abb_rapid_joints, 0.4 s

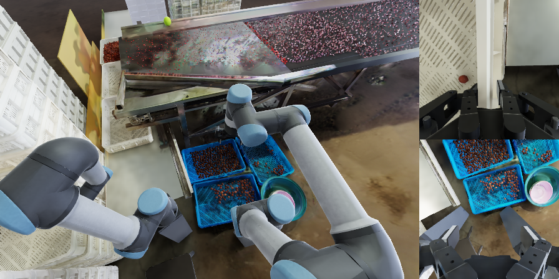R joints -205 -118 115 -89 -90 19, 250 -55 628, 3 0 -100, -3 -100 0, 85. L joints -150 -72 139 -167 -82 50, -28 723 300, -9 20 -98, 36 -90 -22, 20. Camera -191 16 1292, 56 3 -83, 5 -100 0
T_ROB_R: MoveAbsJ [-205.0,-117.5,115.4,-89.1,-90.4,18.5], vmax, fine, tool0;
T_ROB_R: g_MoveTo 85.0;
T_ROB_L: MoveAbsJ [-150.3,-71.8,139.4,-167.2,-81.5,50.4], vmax, fine, tool0;
T_ROB_L: g_MoveTo 19.9;

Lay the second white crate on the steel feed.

T_ROB_L: MoveAbsJ [-150.7,-79.5,138.9,-156.2,-83.8,49.6], vmax, fine, tool0;
T_ROB_L: g_MoveTo 0.3;
